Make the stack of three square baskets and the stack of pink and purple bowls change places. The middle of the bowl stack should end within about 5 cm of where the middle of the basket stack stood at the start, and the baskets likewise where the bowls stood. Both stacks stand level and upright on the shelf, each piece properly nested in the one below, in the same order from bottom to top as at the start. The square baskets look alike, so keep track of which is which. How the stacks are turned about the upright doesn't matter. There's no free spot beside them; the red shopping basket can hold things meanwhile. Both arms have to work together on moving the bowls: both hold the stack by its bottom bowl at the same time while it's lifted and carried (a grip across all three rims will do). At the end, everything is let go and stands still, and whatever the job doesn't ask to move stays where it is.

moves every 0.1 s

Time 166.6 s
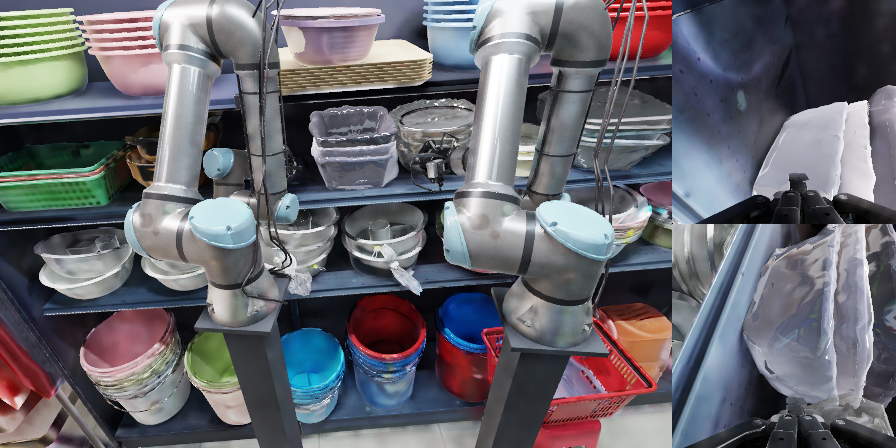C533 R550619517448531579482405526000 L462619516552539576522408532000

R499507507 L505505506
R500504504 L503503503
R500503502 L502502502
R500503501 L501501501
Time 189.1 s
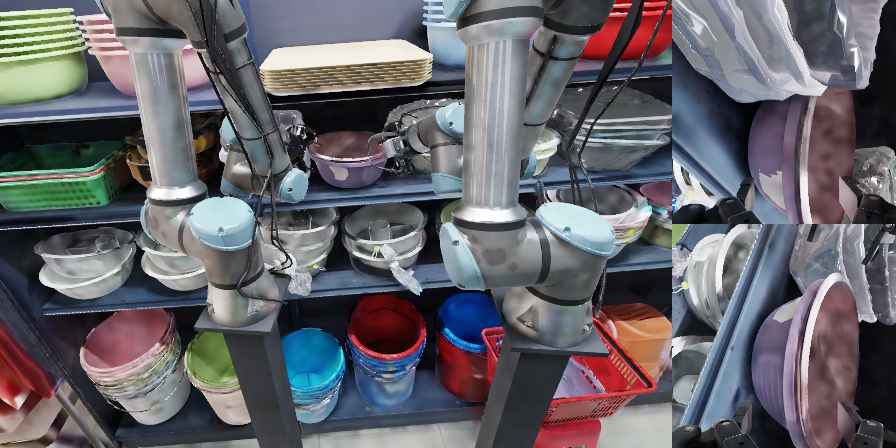C533 R526608504459553574474415547072 L477608508551553567533415542072

done
